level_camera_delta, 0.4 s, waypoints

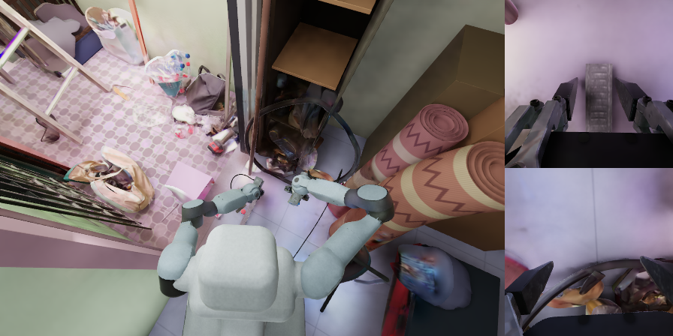R 252 1321 414, 6 99 14, -89 -1 46, 101. L 36 1479 500, 16 93 34, 90 0 -44, 44. Camera 1499, 0 91 41, 100 1 0

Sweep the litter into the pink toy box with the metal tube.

R500500500500500500500 L502499499500500500491
